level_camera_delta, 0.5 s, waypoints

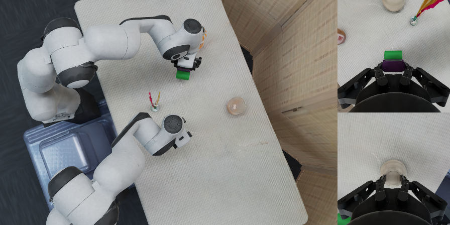R 15 1410 73, 0 100 -1, -80 -1 -60, 46. L 74 1386 368, -4 98 -20, -98 0 19, 59. Camera 1495, 0 99 11, 100 0 0

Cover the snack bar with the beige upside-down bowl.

R498498492501498500460 L500500500500500500460
